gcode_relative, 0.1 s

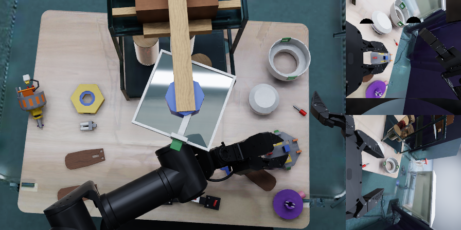R 476 -333 164, 78 22 -59, 27 -96 0, 108. L 322 -223 62, 25 -73 -64, -95 -32 0, 36. Camera 167 53 1206, 20 1 -98, 6 -100 0

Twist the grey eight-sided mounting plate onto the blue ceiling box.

T2 G91 G1 X1.6 Y-3.1 Z-5.4 A0.0 B0.0 C0.0 S34.1
